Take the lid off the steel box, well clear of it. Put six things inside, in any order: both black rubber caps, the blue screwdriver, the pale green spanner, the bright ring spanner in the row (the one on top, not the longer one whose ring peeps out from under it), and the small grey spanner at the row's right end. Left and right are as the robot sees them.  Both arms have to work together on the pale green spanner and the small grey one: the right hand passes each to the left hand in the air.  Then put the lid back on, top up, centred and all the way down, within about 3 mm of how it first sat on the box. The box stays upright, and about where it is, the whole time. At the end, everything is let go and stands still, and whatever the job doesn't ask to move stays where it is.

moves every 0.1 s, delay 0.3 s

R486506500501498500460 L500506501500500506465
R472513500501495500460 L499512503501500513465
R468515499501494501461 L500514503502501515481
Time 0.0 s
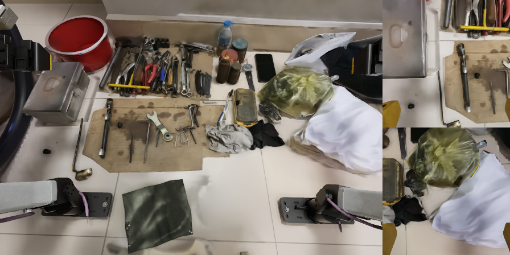C562 R604578327501589545600502494094 L400578334503589546600497499095

R465514499502495501482 L497512504504500517500
R466513501504496501491 L494508507506498519500
R468513501504496500500 L493507507506498518500
R468514502504497500500 L493508508506498519500
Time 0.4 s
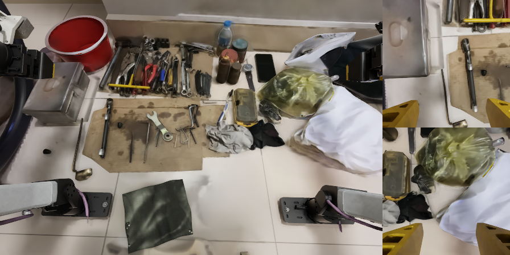C562 R596582327498589545600502500042 L402583334496590543600507496060

R467514503504497500500 L492508508506497520500
R469513503504497501500 L493506507506497518500
R468513503504497501500 L492506508507497519500
R467513503505498501500 L491506508507497520500
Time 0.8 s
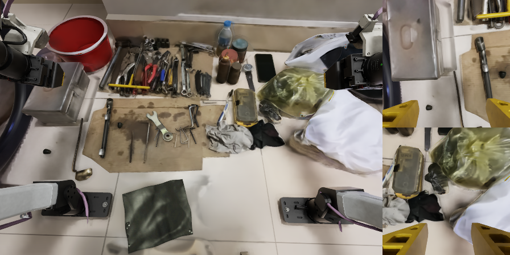C562 R584587327494589546600503509038 L402588335481587545597524494060

R469512502504498501500 L493505507507498519500
R468513502504498501500 L493505507507498519500
R468513504505498501500 L492506507508498520500
R469513503504497501500 L493505506508498519500
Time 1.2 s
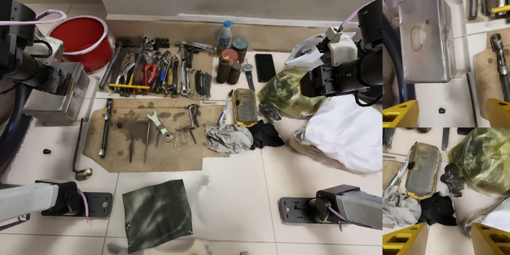C562 R571594327489588546598503517038 L402595336464581546590544492060

R468515504504497501500 L493505506507498519500
R466516505504497500500 L493504508508499520500
R468517505503497500500 L493504507507499519500
R467518505502497500500 L493507506506499520500
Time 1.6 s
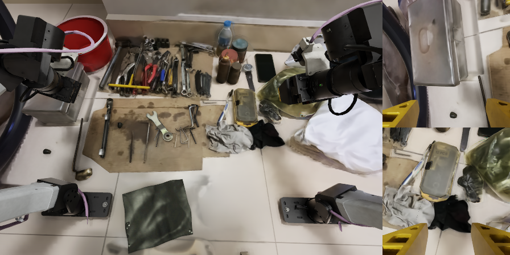C562 R561597327485586549597503523038 L401600337451573549580559492060

R466518505503497501500 L494507507506499521500
R467516504503497501500 L495508507505499520500
R466518504503496500500 L495510507505500521500
R464518505504496500500 L494510507506500522500
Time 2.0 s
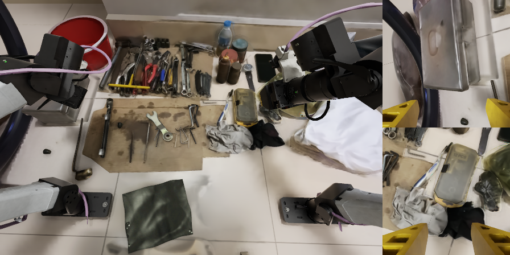C562 R549602327482585549595503530038 L401605338440561552569572494060

R467517504504496500500 L495508506506500520500
R466519503503496501500 L495509506506500520500
R465518504503496501500 L496508506507500519500
R467516504503496501500 L496507505506500517500
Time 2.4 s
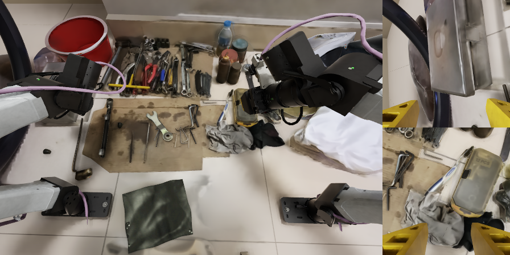C562 R537608327478585549593502537038 L400612338431549553554584493060

R464518503503496500500 L497506504506500516500
R463517503504496501500 L497504505507500514500
R465515503504497501500 L497503504506500512500
R463514504504497501500 L498503503505500511500
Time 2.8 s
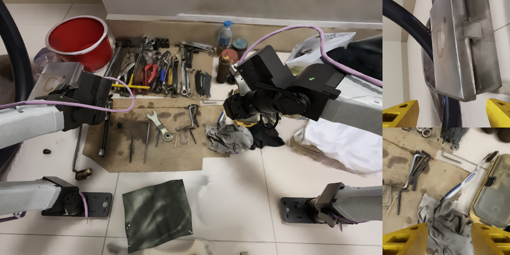C562 R527614328475584548590502543038 L398618339425536556539592493060

R461513505504497502500 L499501503506500510500
R463509506504497502500 L499501502505500509500
R461509506504498503500 L499502502505500509500
R459509506504498503500 L499501503505500508500
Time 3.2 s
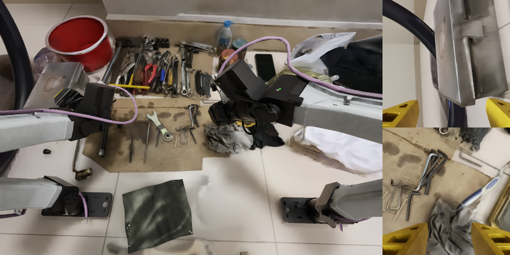C562 R516621327473584547588501548038 L397622339423527558529595495060

R461508505504498503500 L499500502505499507500
R460511504504498502500 L499499502505499506500
R460512504504498502500 L499498501506499506500
R463511504504499502500 L499499500505499505500
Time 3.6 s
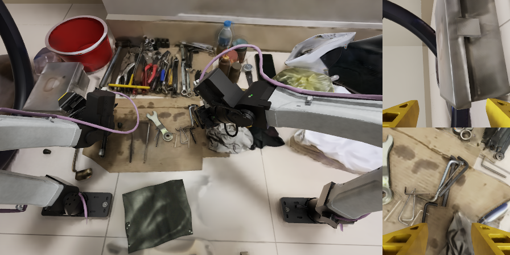C562 R506625328470583547586501552038 L397625339422521559522597494060

R461512503503498501500 L499500500504499505500
R463512503503498501500 L499498501505499504500
R464511504503498501500 L499499500505499504500
R476508502 L499497499504499503500
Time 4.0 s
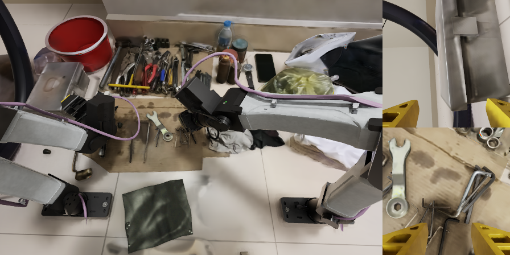C562 R495630328468582547583501555038 L397627339421516559516599495060

R480507502 L497497501504498502500
R482505502502500501500 L495497502505497501500
R480506502 L494501502503497502500
R483508500 L493501501503497502500
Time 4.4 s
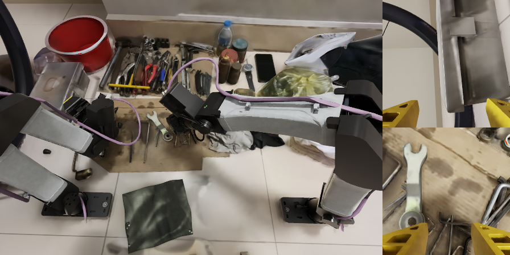C562 R485634329466582547582501558038 L396629339421512560513599496060

R485508500 L493499500503497501500
R487506500502500500500 L493499500503497500500
R488505500 L494499499503497500500
R488505500 L494502500502497501500
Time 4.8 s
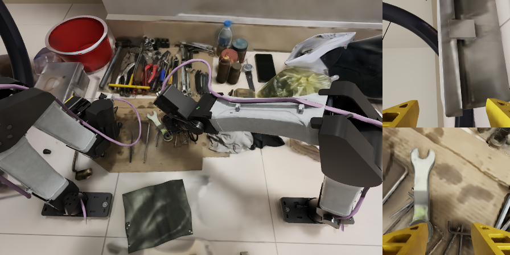C562 R480636329465581547581501558038 L396630340420510560511599497060

R487505501 L494502500501497501500
R490505501 L494501500501497501500
R493504500 L495497500502498500500
R496503500 L497498500
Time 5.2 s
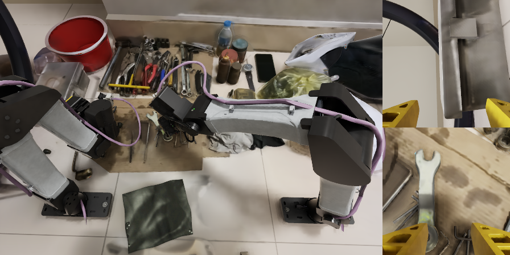C562 R478637329465581547581501559038 L395630341420510559510599498060

R496503500 L497498500
R496502500 L498499500
R496503500 L498499499
R497502499 L498499499
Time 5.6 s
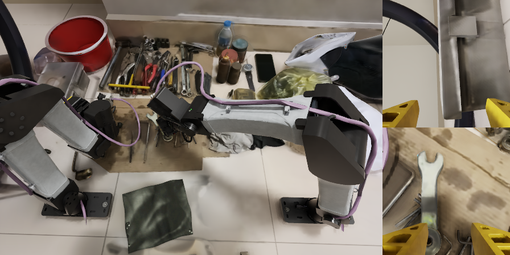C562 R477637329464581547581501559038 L394630341419509558510599498060

R498502499
hold
hold
hold
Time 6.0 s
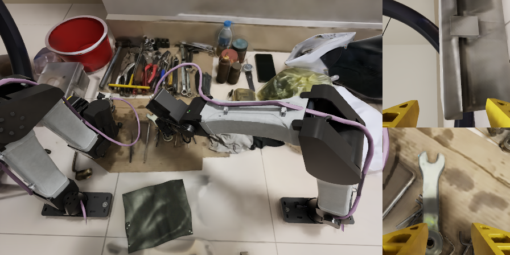C562 R476638329465580548581500559038 L394630341419509558510599500060

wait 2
R491510499 L494502502500497500500
R483517499500499500500 L489503504500496500500
R483518498 L489502505500496500500
R487520497 L491500506500497500500
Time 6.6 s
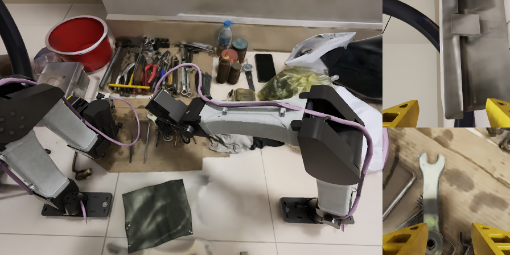C562 R476638329465580549581500558038 L394630341418508557510599500060

R491516498 L493499508501498499500
R490512500 L493500508501498499500
R491510500 L494501507500498499500
R495509500 L496502507
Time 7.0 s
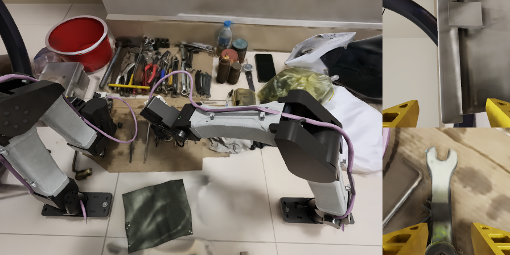C562 R470645329465581548581500559038 L389631341415508552510600500060

R497508500 L496502507499500500500
R499508500 L496503507
R500510500 L497502508499500500500
R501512499 L497500509
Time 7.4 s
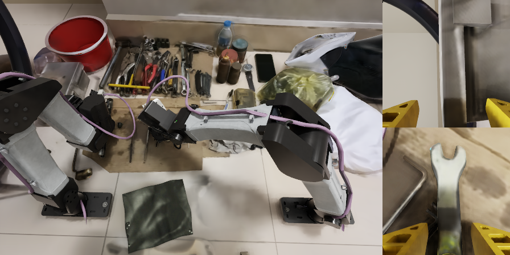C562 R468648329465580548581500559038 L387631342413508549510600501060

R502513499 L498499510501501499500
R504512498 L499501507
R505510498 L501501506
R505508497 L503500506
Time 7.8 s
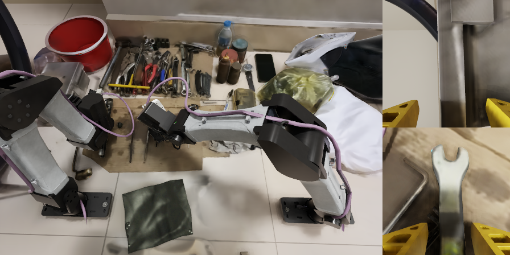C562 R467650329464579549581501559038 L385631343412508547509600500060

R506509497 L503500506
R506509497 L503500506
R506508497 L502500505
R504506498 L502500503
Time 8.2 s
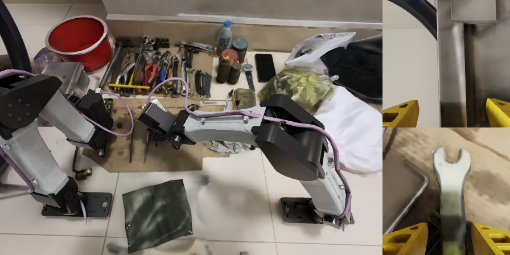C562 R467650329463579549581501559038 L384632343412508546509600500060

R503503499 L501501502
R503503499
R503503498
R503503498
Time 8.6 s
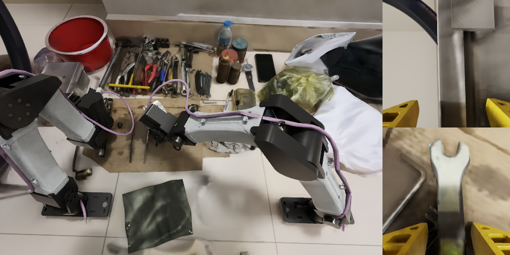C562 R468651329464579549581501559038 L385632344413509548510600500060

R503503498
R503503498
R503503498
R503503498
R503503498
R503503498
R503502498499499498463 L501500499500499500460
R503502498499499498463 L502500499500499500460
R503503499499499498472 L502500499501499500460
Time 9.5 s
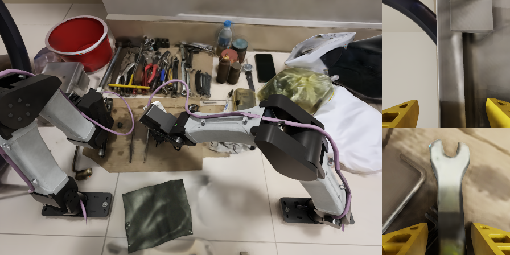C562 R468651329464579549581501559038 L385632345413509548510600500060

R503502499499500499472 L501500498501500500477
R502502499499500499472 L500500498501499500478
R502502499 L500500498501499500478
R502502499 L501500498
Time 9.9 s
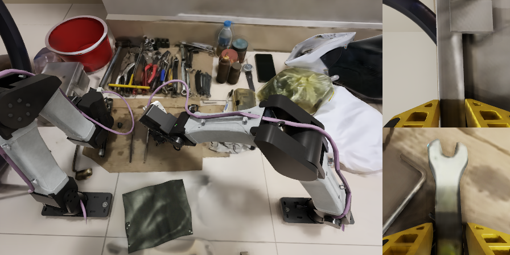C562 R467651329463579549581501559029 L385632345413509548510600499023

R502502499 L500500498
R502502499 L500500498
R502502499 L500500498
R502502499 L500500498
R502502499
R502501499
R502502499
R502502499
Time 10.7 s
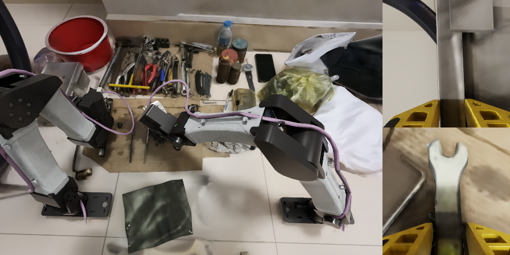C562 R467651329463579549581501559029 L385632344412508547509600500023

R501501499
R503492497 L501492500502500499490
R505482494 L501484500504500499490
R506473492 L501477500506501499490
R504464492 L501469500508501499490
R499454494502500504490 L502458496508500500490
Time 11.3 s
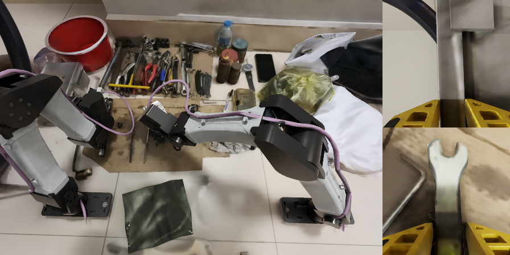C562 R469651329465580549581500559029 L385632344412509547510600500023

R493446495504500508490 L504450492506500500490
R492438501505501511490 L505450491503498501490
R491430508506502513490 L505456491500496501490
R494428519507504515490 L504467492496495502490
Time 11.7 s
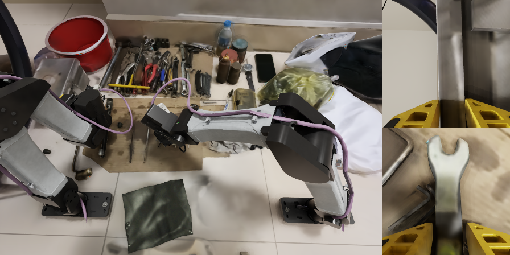C562 R476650324475587543580494560029 L386623343413507548511599505023

R499430529508505516490 L505471495495494502490
R504436537508506516490 L505471497496495501490
R509442543508508516490 L504471497497494501490
R511446543508507514490 L504472500498494501490
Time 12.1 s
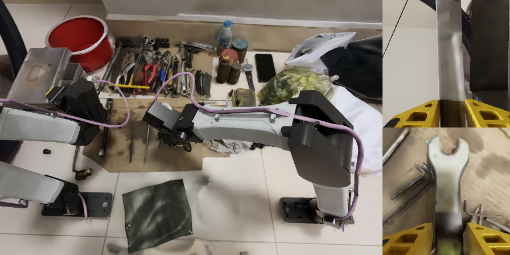C562 R481643322478589540580493560029 L388613340411506546509599504023

R509448541509506514490 L503474502499494501490
R508447540509505514490 L505476514499494501490
R508446541510504514490 L507477524499494502490
R499448535511503514490 L506482520500494502490
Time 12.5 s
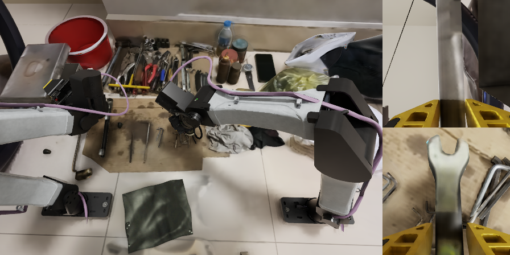C562 R492638330482590540585495552029 L390607342410508543510600501023

R496450532511502514490 L505488522500495502490
R495452531512501513490 L504490525500495503490
R496451533512502513490 L505489535501495503490
R492450531513502514490 L503486527503495502490
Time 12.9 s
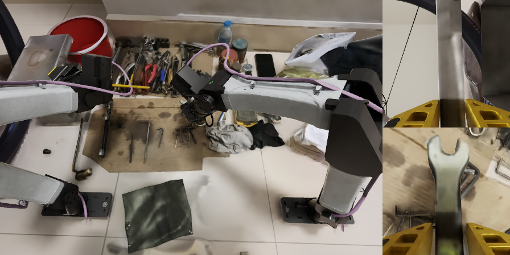C562 R500635336484591539588496547029 L393604350409510541511599500023

R495449534513502514490 L503484528504496502490
R495447535513502514490 L502483530504495502490
R497446538513503513490 L503485539503495503490
R493447536514502513490 L501484530503495503490
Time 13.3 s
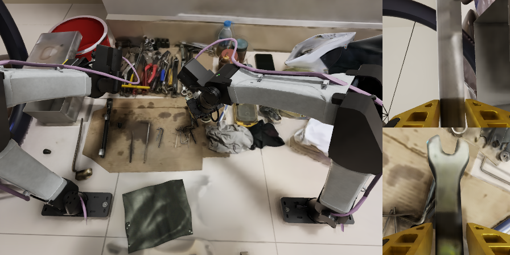C562 R505635339486592537589496545029 L397606361409511540510599497023

R492445537515502514490 L499484528502495503490
R493445538515502514490 L499483531502495503490
R497443541515503514490 L501482540503494503490
R493443539516502514490 L499483528502495503490
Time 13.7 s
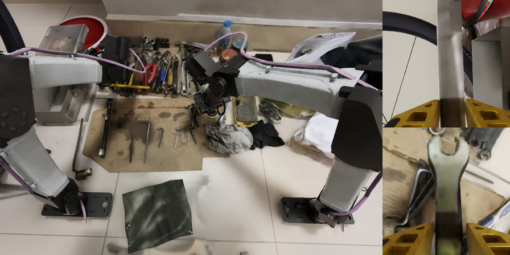C562 R511634342488593535590496542029 L400608372409510540510599498023

R495442540517502513490 L498485526500494503490
R497442540516502513490 L498484528500494503490
R498442541516502513490 L498484532501494503490
R494444539517502513490 L498486531501494503490
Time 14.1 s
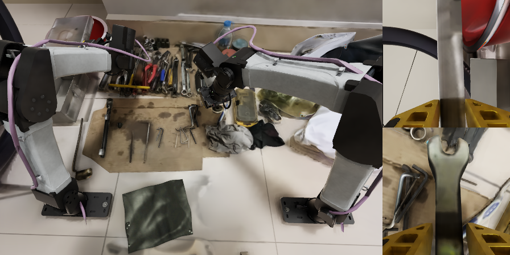C562 R516632347490594533592496539029 L403608384409510539511599499023

R488448533517501512490 L498487531499494504490
R482451527517499512490 L496485522500495504490
R480451527518499512490 L495487519500495504490
R480451527518499512490 L495488519499494504490
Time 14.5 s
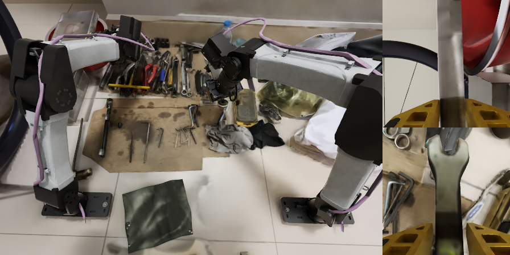C562 R521630351491594533593497536029 L406609398408511538512599500023

R480451527518499512490 L495495523500494504490
R481454526517500512490 L494502516500494504490
R484465523515500510490 L491507506498495505490
R488480517510500507490 L490504501499495504490
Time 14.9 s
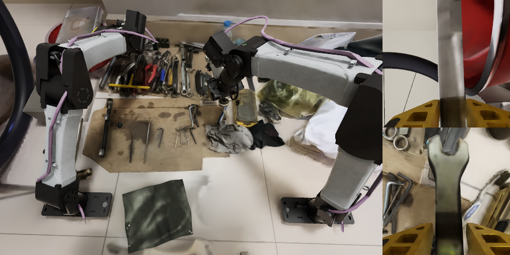C562 R520626352489593535593498537029 L408611408408511538512599502023

R493495512506500503490 L489498499501495504490
R495502508503500501490 L490497498500496503490
R497503506 L490499498499496503490
R498505503 L489501497499496503490
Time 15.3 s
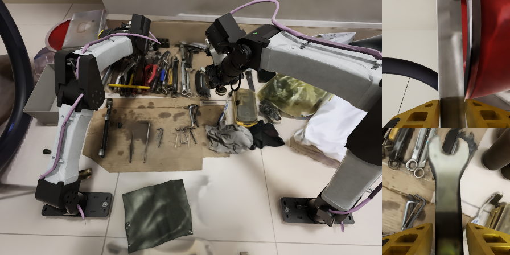C562 R517617356481587545593501537029 L408617410407510536511599501023

R499506502 L489503497498496504490
R500507500 L490504498498497504490
R500507499 L490505498499497503490
R500507499 L491503499
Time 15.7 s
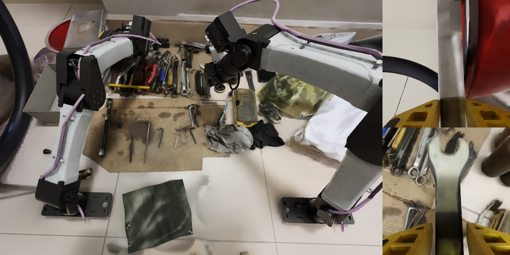C562 R516616358480586548593501537029 L408618409407509536511599502023

R500506499 L491502501
R500504499 L491502501496500499490
L492502501496500499490
L491502501496500499490
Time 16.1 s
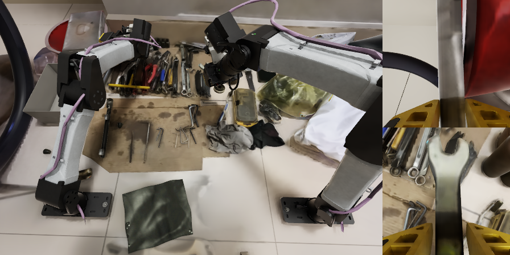C562 R516617358480586547593501537029 L408619409406505533507600504023

L491502501496500499490
L492502501496500499490
L493502501497500499490
L494502501497500499490
L496502500
